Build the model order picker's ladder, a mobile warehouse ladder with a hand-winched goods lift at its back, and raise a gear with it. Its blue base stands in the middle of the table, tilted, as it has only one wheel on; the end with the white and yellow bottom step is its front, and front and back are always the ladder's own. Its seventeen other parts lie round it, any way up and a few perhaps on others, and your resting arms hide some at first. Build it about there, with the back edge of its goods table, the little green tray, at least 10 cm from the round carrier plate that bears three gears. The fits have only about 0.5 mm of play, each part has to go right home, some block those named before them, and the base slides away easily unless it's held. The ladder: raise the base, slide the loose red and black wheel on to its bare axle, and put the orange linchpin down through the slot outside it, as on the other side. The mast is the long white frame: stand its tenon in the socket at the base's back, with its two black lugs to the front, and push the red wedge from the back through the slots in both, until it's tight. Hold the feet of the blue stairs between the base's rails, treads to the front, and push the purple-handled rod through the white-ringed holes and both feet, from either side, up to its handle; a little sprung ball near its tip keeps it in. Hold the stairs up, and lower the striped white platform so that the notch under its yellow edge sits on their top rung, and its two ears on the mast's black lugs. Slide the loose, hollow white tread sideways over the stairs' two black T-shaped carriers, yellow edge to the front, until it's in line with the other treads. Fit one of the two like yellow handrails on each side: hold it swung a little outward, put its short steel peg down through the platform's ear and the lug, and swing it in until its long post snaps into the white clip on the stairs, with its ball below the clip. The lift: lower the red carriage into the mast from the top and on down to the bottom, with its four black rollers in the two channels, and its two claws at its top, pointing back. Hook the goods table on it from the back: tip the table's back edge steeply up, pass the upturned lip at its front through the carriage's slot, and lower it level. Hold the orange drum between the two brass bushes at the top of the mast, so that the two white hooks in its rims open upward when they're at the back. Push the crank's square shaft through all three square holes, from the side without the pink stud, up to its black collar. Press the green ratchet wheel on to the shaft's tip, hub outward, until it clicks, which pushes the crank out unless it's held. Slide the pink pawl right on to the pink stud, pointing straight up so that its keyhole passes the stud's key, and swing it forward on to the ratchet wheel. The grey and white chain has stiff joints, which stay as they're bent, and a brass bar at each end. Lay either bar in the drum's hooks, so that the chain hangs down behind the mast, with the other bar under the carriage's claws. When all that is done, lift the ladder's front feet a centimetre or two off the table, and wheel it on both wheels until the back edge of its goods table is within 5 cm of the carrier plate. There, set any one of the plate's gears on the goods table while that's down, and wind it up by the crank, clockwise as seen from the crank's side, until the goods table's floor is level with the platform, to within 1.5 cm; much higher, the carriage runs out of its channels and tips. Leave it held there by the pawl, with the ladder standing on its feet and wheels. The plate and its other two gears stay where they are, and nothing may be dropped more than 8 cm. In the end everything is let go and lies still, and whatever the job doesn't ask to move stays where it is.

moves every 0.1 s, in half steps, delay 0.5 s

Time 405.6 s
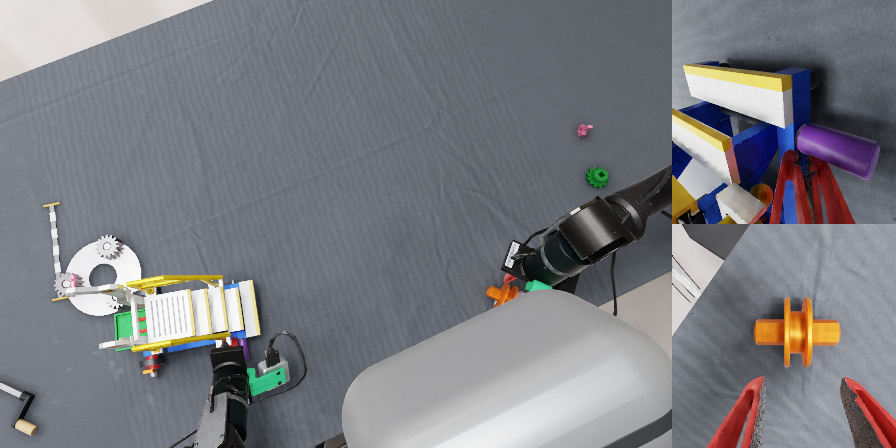C576 R574711280493599484410501543042 L454724256489579561508561421000

L519500511
L519500511502500496500
L517498510
L519498511502500496500
